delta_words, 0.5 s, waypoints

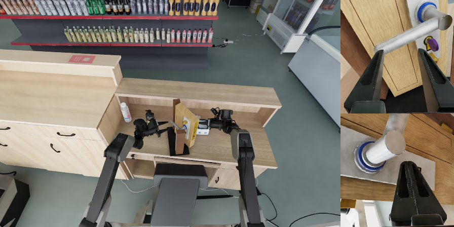R 185 807 614, -91 26 31, 38 81 45, 0. L -19 777 570, 93 1 36, 34 26 -90, 37. Camera 1013, 0 76 65, 100 0 0

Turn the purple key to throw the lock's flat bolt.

R right 0 L right 1 down 12 near 3 tipnear 2 cw 1 close 1
